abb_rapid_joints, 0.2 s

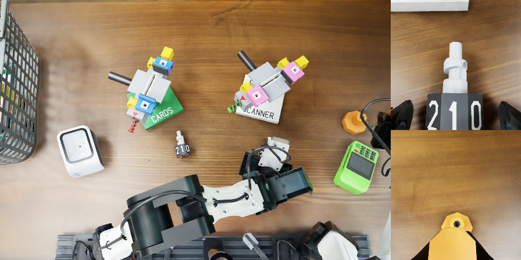R joints -40 64 43 -23 -24 -22, 290 -405 177, 76 -11 -64, -14 -99 0, 20. L joints -72 120 70 -14 -35 -48, 229 -149 19, 65 -18 -74, -29 -96 -2, 74. Camera 30 32 906, 30 1 -95, 0 -100 -1
T_ROB_R: MoveAbsJ [-40.1,64.2,42.9,-22.7,-24.0,-21.7], vmax, fine, tool0;
T_ROB_R: g_MoveTo 19.7;
T_ROB_L: MoveAbsJ [-72.1,120.0,69.8,-13.7,-34.6,-47.9], vmax, fine, tool0;
T_ROB_L: g_MoveTo 74.1;

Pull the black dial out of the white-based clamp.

T_ROB_R: MoveAbsJ [-36.5,70.0,45.7,-18.7,-21.0,-18.6], vmax, fine, tool0;
T_ROB_R: g_MoveTo 0.0;
T_ROB_L: MoveAbsJ [-72.1,119.4,69.7,-14.1,-34.6,-47.9], vmax, fine, tool0;
T_ROB_L: g_MoveTo 74.9;
